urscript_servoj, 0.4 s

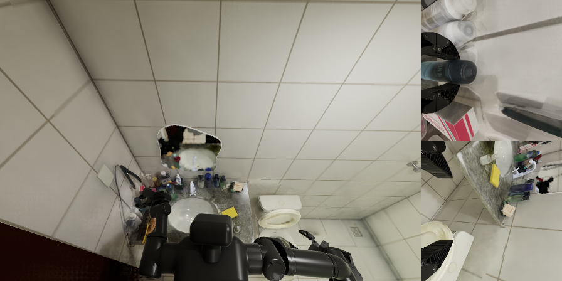R joints 41 -84 56 -67 -104 -82 55, 173 -529 123, 70 56 -44, 62 -78 0, 105. L joints -4 9 8 -97 37 11 85, 387 531 111, 4 88 -47, 100 -4 0, 44. Camera -99 9 1309, 68 0 -73, 1 -100 1
servoj([0.7162, -1.4746, 0.9736, -1.1775, -1.8094, -1.4323, 0.9558]) # right
rq_move(0) # right
servoj([-0.0752, 0.1589, 0.1427, -1.6960, 0.6444, 0.1910, 1.4884]) # left
rq_move(149) # left

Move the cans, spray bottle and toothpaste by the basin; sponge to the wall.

servoj([-0.0055, 0.1879, 0.1231, -1.8737, 0.6979, 0.3083, 1.4916]) # left
rq_move(255) # left
